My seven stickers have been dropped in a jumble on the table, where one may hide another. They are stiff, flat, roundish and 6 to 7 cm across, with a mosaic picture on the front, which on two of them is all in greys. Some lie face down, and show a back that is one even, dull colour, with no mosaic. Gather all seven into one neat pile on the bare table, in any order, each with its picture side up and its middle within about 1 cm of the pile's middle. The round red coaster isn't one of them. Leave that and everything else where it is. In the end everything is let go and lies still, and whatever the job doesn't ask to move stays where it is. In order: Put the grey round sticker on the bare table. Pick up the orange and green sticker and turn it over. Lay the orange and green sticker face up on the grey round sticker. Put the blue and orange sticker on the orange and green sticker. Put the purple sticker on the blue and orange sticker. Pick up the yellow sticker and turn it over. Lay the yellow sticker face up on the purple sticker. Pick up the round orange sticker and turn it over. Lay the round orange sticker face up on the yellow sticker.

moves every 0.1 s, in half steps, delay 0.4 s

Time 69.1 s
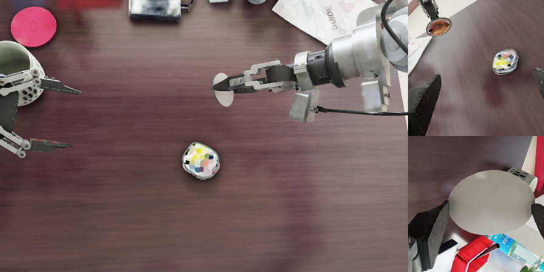C575 R521675314416553498449418476069e612570260 L471667297593536499485535408075e359611225

R453468477499498538490e503542521 L548500510487498467500e518560536
R452474476498498535490 L549498509488496465500
R450474480500498536490 L549500509489496468500
R469486487498498521490 L530508503493500483500
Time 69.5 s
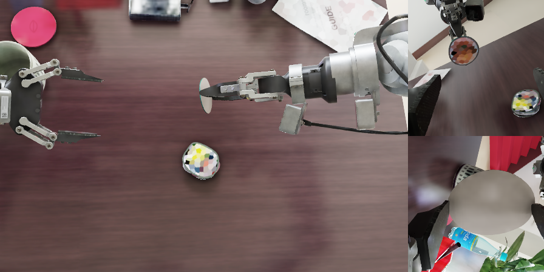C575 R512668309404529497473407475069e615579261 L481663299599512498494531405075e362617234

R475494492498498517490 L529512501496500496500e512542504
R474488498500500518490 L531510504e509544495
R473494496498500517490 L536504500
R479494498500500513490 L530502499
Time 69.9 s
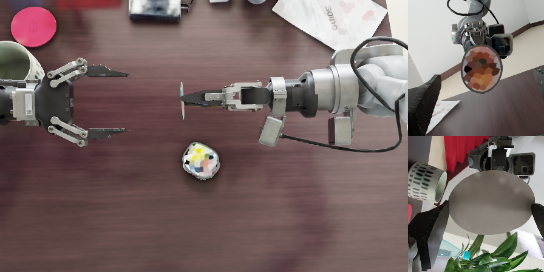C575 R504664304400508495494403475069e615587266 L491661300600491499501526403075e365627240

R485496499500500509490 L521502499
R491496500 L516504499e507528495
R496496503 L516504499e507534490
R496496503e507512495 L516502499
